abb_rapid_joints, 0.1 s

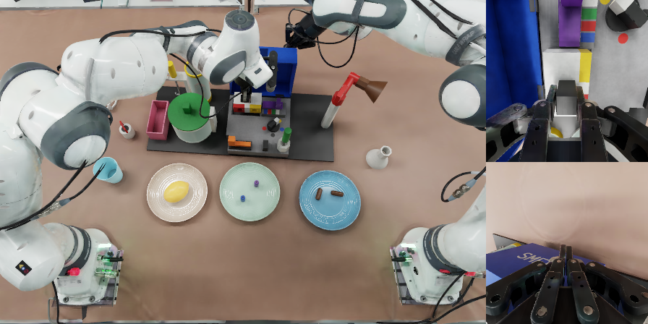R joints 14 39 14 -87 29 138 10, 664 -118 143, 3 53 -85, -7 -85 -53, 0. L joints -43 35 -5 -93 3 132 46, 493 21 113, 4 -5 -100, -100 7 -5, 22. Camera -81 26 1034, 34 1 -94, 0 -100 -1
T_ROB_R: MoveAbsJ [13.8,39.4,13.5,-86.6,29.1,138.4,9.9], vmax, fine, tool0;
T_ROB_R: g_MoveTo 0.1;
T_ROB_L: MoveAbsJ [-42.9,34.9,-5.0,-92.6,3.2,132.5,46.2], vmax, fine, tool0;
T_ROB_L: g_MoveTo 22.3;

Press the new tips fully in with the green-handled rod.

T_ROB_R: MoveAbsJ [13.7,39.6,13.7,-86.6,29.3,138.5,9.3], vmax, fine, tool0;
T_ROB_R: g_MoveTo 0.3;
T_ROB_L: MoveAbsJ [-42.9,35.0,-5.0,-92.9,3.2,132.8,46.1], vmax, fine, tool0;
T_ROB_L: g_MoveTo 0.2;
